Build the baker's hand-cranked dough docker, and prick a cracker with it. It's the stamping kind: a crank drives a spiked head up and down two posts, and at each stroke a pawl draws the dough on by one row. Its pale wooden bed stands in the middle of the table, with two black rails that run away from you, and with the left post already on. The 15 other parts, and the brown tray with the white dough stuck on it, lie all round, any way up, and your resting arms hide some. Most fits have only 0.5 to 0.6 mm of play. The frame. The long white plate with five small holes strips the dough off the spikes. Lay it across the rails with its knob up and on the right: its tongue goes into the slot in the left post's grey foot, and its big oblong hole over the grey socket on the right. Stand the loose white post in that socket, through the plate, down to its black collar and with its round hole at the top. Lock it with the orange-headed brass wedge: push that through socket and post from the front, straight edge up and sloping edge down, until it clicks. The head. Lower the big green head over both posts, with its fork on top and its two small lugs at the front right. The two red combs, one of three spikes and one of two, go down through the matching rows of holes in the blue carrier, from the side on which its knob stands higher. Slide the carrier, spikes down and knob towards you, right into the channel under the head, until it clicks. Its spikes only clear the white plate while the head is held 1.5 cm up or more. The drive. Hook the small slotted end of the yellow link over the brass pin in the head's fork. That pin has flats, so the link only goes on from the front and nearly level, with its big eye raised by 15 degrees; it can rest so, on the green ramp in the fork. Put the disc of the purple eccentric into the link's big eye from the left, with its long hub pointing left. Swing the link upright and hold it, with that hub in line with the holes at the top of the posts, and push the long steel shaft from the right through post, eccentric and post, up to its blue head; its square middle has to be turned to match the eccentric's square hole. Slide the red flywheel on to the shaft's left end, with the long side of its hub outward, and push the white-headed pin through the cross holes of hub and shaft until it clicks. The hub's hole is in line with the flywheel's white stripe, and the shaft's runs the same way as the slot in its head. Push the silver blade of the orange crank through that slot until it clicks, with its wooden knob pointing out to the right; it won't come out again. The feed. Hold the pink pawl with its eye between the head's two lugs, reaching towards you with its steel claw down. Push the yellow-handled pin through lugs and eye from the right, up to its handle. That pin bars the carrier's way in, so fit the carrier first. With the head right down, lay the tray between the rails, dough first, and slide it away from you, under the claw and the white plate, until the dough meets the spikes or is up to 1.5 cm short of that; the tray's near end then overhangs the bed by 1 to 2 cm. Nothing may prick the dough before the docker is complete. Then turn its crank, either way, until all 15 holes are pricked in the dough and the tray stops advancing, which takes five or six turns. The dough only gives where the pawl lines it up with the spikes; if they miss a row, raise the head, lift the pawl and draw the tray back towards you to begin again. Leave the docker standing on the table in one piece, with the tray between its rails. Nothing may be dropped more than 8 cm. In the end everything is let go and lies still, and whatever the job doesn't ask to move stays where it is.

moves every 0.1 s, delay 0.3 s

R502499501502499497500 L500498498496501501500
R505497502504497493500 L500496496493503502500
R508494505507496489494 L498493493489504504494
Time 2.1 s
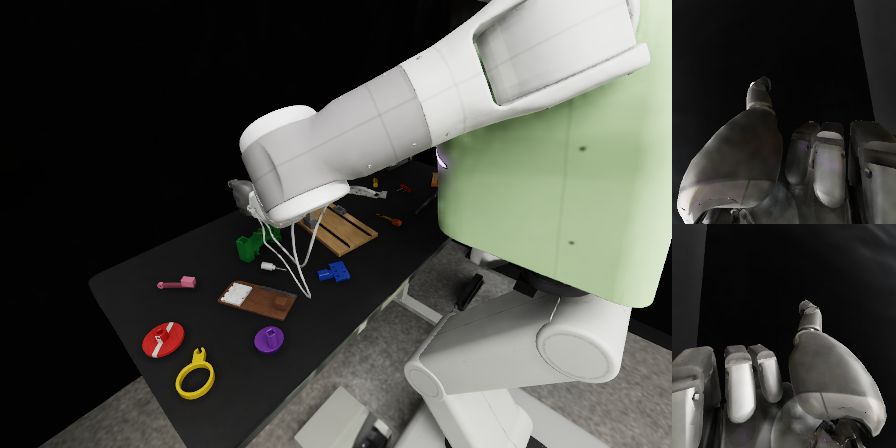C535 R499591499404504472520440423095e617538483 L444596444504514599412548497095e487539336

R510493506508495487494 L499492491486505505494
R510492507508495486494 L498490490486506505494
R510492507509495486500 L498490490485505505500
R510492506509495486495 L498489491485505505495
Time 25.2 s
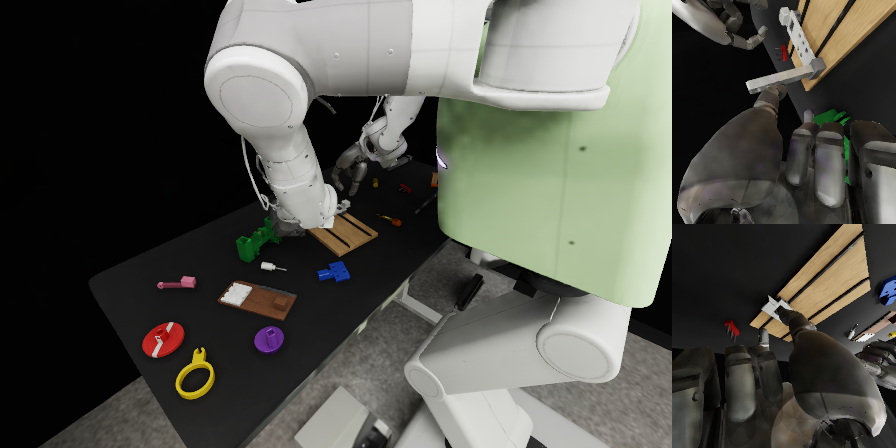C535 R508619466496600500563502423032e565500462 L474614427530556577418557491048e480513343

hold
R500500506e502501503
R497502521501499500500e507506509
R497505541504496499500e514513517
R504509561507495497500e520518523
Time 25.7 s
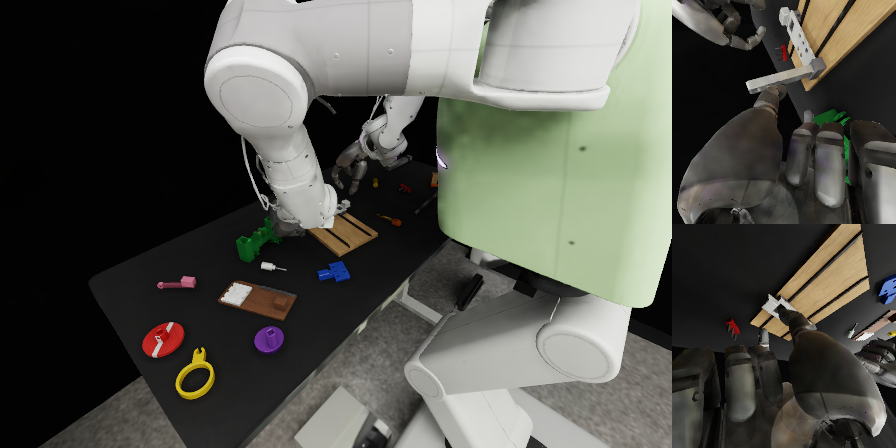C535 R508618467496600500563502422032e566500463 L474614427530556577418557491048e480513343

R517512580508496495500e526522526
R536514594511498491500e532524527
R557514603513500486500e535524525
R575513603513501483500e536523522
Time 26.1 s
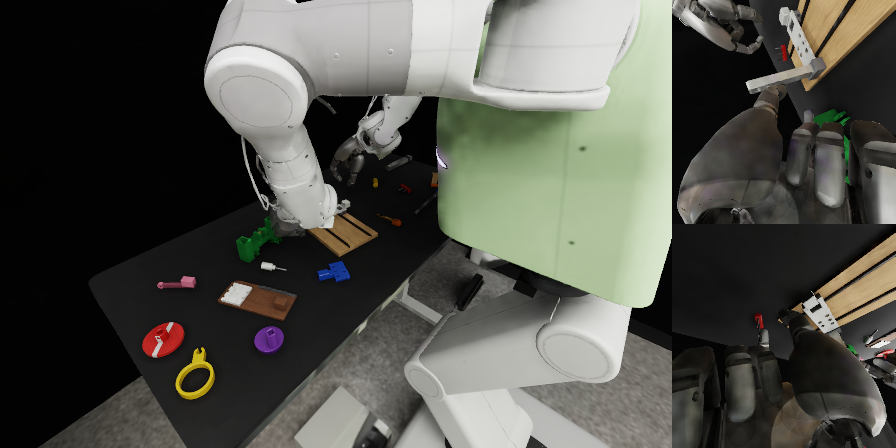C535 R508620488499600508568506427032e573506471 L474614427530556577418557491048e480513343

R585509595512503482500e536521518
R585504579510505482500e532517513
R572500558508504485500e524512509
R545499533505502491500e515506505
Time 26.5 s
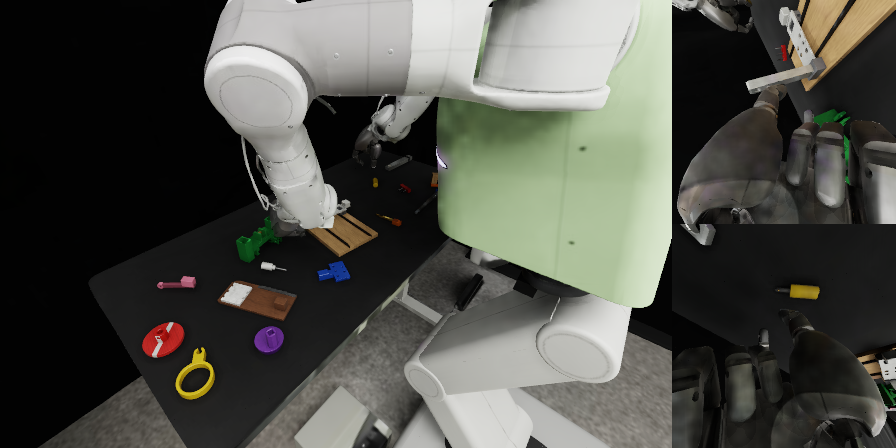C535 R534625532520594527571505429032e587515480 L474614427530556577418557491048e480513343

R517500511501501497500e506502502
R503500501
hold
hold
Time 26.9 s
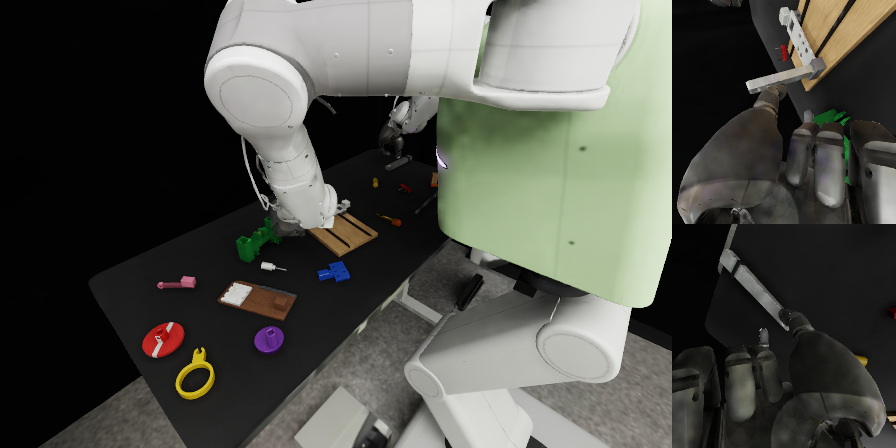C535 R558626553538586535568500427032e596520484 L474614427530556577418557491048e480513343

hold
R501504501501501500500
R502509501502501500500
R502512500502500500500
R502511500502500500500
R502512501
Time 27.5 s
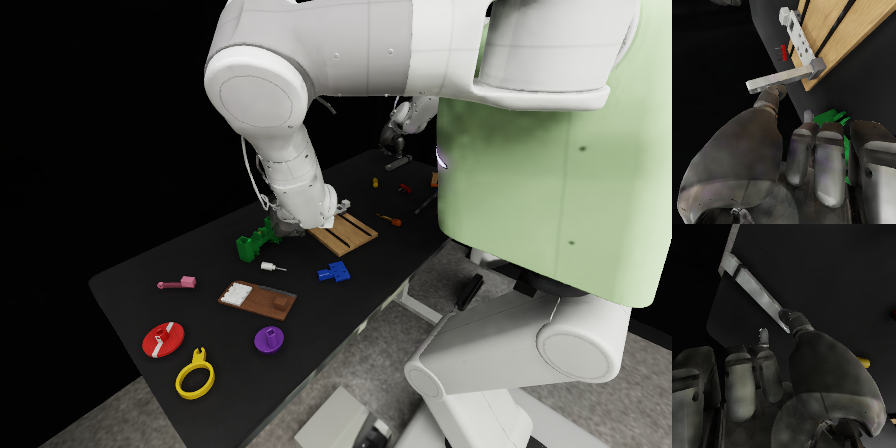C535 R559627554538585536567501426032e596522484 L474614427530556577418557491048e480513343

R503513502
R503511501
R502508501
R501508501
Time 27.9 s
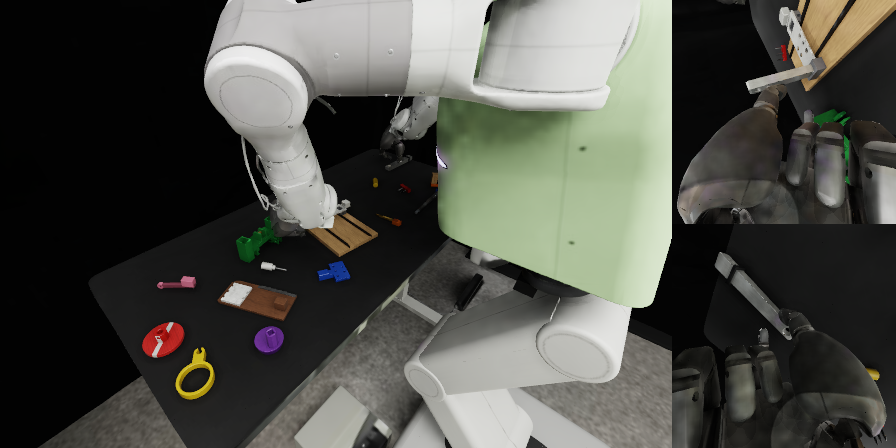C535 R560632555538584538567502426032e595527482 L474614427530556577418557491048e480513343

R501506500
R500504499
R499503500500500501493
R498504499500500500493
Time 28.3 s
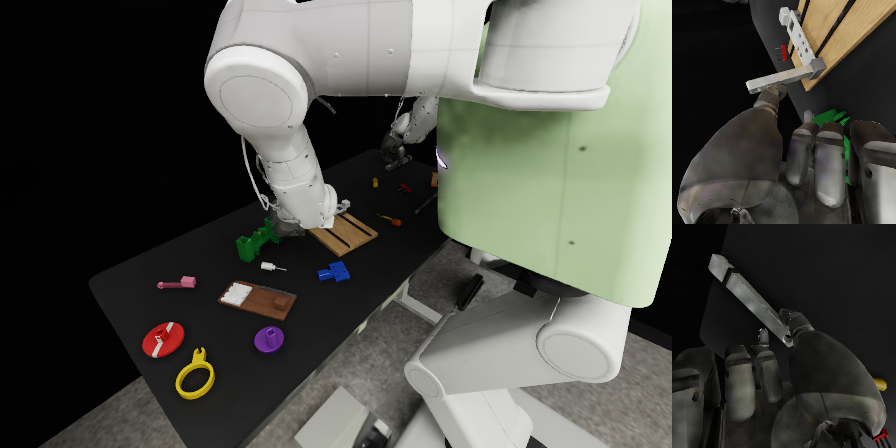C535 R561635556538584537567502426032e595532481 L474614427530556577418557491048e480513343

R498503499500500500487
R498503499500500500490
R499501500500500500481
R500501499499500500483
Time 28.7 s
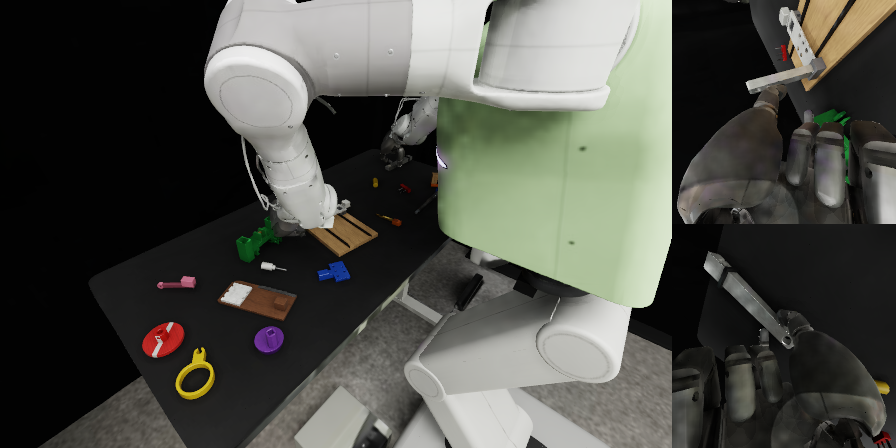C535 R561636556538584538567503426025e595534480 L474614427530556577418557491048e480513343

R500501499499500500483
R500501499500500500483
hold
hold
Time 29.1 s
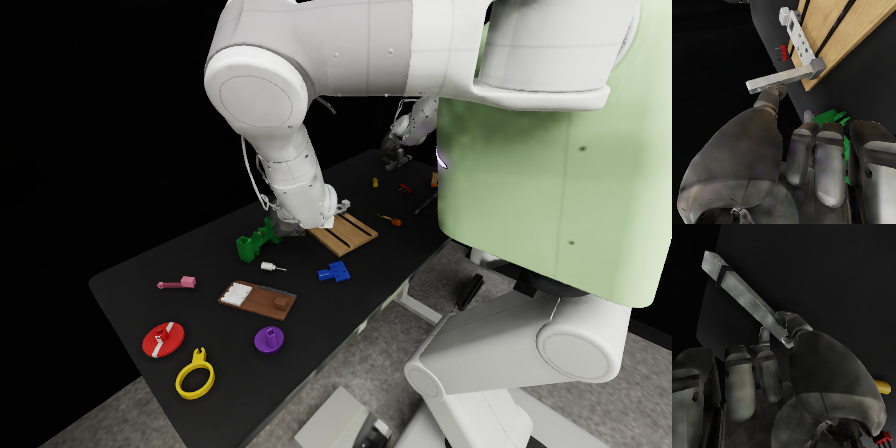C535 R560636556538585538567503426020e595535479 L474614427530556577418557491048e480513343

hold
R500494499
R500487499
R500475503
R500469503
